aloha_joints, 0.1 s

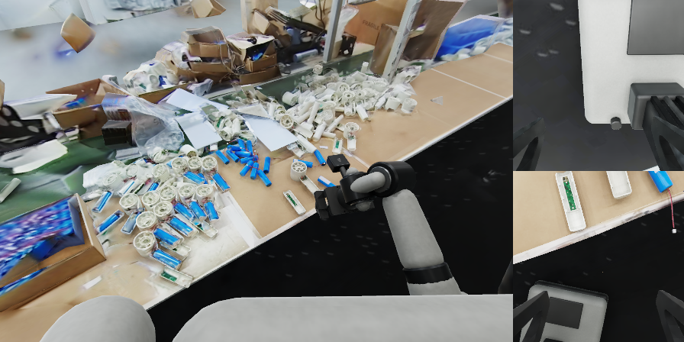R joints 11 16 -6 -132 31 89 19, 466 -150 147, 42 10 -90, 21 -98 -1, 89. L joints 51 17 -1 -95 1 42 1, 77 186 -210, 0 0 -100, 0 -100 0, 89. Torso joints 700. Base. Camera 64 62 694, 70 -1 -72, -1 -100 0
[0.883, 0.301, -0.012, -1.665, 0.022, 0.732, 0.021, 0.99, 0.190, 0.272, -0.105, -2.300, 0.535, 1.559, 0.336, 0.99, 0.700, 0.000, 0.000, 0.000]

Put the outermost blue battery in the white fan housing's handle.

[0.883, 0.301, -0.012, -1.665, 0.021, 0.733, 0.020, 0.99, 0.190, 0.272, -0.104, -2.300, 0.535, 1.559, 0.336, 0.99, 0.700, 0.008, -0.006, 0.011]
